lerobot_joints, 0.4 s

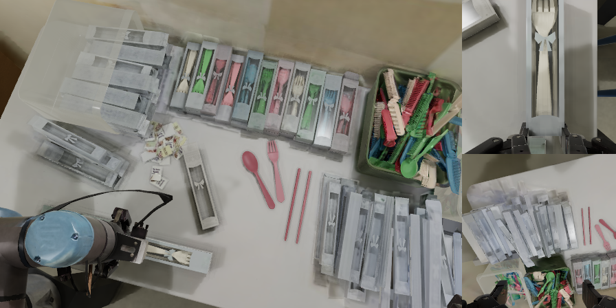R joints 44 -126 111 -93 -71 -40, 371 -373 401, 44 1 -90, 4 100 3, 87. L joints 28 -118 152 -125 -90 197, 225 165 58, 0 0 -100, -98 -21 0, 38. Camera 310 -59 856, 24 11 -96, 42 -91 0
{"right_j1.pos": 43.9, "right_j2.pos": -125.7, "right_j3.pos": 111.4, "right_j4.pos": -93.4, "right_j5.pos": -70.9, "right_j6.pos": -40.1, "right_grip.pos": 99, "left_j1.pos": 27.9, "left_j2.pos": -117.6, "left_j3.pos": 151.8, "left_j4.pos": -124.9, "left_j5.pos": -90.1, "left_j6.pos": 196.5, "left_grip.pos": 43}

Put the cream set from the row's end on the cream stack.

{"right_j1.pos": 43.9, "right_j2.pos": -125.7, "right_j3.pos": 111.4, "right_j4.pos": -93.4, "right_j5.pos": -70.9, "right_j6.pos": -40.1, "right_grip.pos": 99, "left_j1.pos": 27.8, "left_j2.pos": -117.4, "left_j3.pos": 151.9, "left_j4.pos": -125.1, "left_j5.pos": -90.1, "left_j6.pos": 196.4, "left_grip.pos": 35}
